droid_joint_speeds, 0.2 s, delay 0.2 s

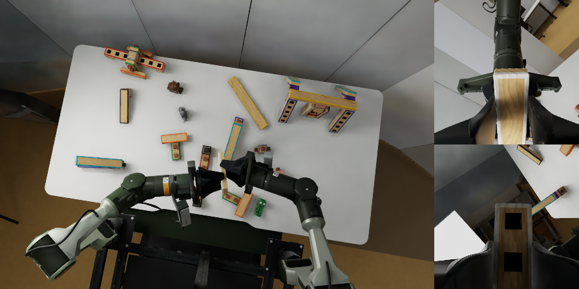R joints 15 82 -47 87 60 5, 263 -38 321, 16 95 -28, -58 -14 -80, 31. L joints -39 77 -39 55 -49 10, 214 -32 355, 26 -96 -1, -58 -15 -80, 31. Camera 210 -23 1295, 11 2 -99, 18 -98 0

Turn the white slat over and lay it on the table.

[0.00, 0.00, 0.00, 0.00, 0.00, 0.00, 0.53, 0.00, 0.00, 0.00, 0.00, 0.01, 0.00, 0.99]
